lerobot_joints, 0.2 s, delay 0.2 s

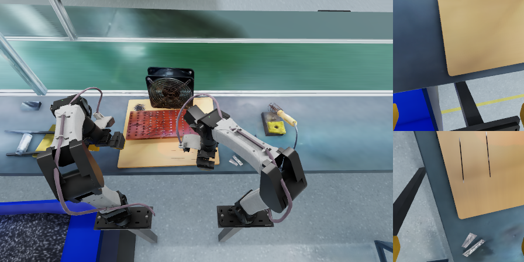R joints 37 82 65 -69 6 -43, 211 -88 121, 11 -3 -99, 98 -16 11, 94. L joints 22 88 71 -78 11 26, 234 293 126, -2 -21 -98, -6 -98 21, 94. Camera -160 -25 872, 53 -3 -85, -2 -100 2
{"right_j1.pos": 37.4, "right_j2.pos": 82.2, "right_j3.pos": 65.2, "right_j4.pos": -69.2, "right_j5.pos": 5.7, "right_j6.pos": -43.4, "right_grip.pos": 100, "left_j1.pos": 22.2, "left_j2.pos": 87.9, "left_j3.pos": 70.9, "left_j4.pos": -78.5, "left_j5.pos": 11.0, "left_j6.pos": 26.3, "left_grip.pos": 100}

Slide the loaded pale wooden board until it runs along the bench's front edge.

{"right_j1.pos": 32.3, "right_j2.pos": 82.8, "right_j3.pos": 63.1, "right_j4.pos": -67.6, "right_j5.pos": 1.9, "right_j6.pos": -32.6, "right_grip.pos": 100, "left_j1.pos": 22.2, "left_j2.pos": 87.9, "left_j3.pos": 70.9, "left_j4.pos": -78.5, "left_j5.pos": 11.0, "left_j6.pos": 26.3, "left_grip.pos": 100}
